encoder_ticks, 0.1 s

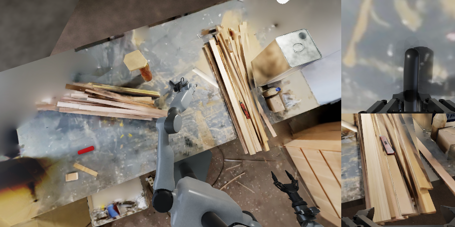R joints 41 -54 -66 123 54 -33 -51, 296 -454 234, 74 30 -59, 38 -92 0, 89. L joints 148 74 -61 -42 -14 3 47, 724 377 13, 32 39 -86, -87 49 -9, 19. Camera 278 267 1185, 17 6 -98, 31 -95 0
2517,1430,1302,3453,2668,1677,1468,89,3732,2895,1358,1574,1885,2083,2585,19

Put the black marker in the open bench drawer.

2517,1430,1302,3453,2668,1677,1468,89,3729,2895,1358,1572,1885,2083,2586,0
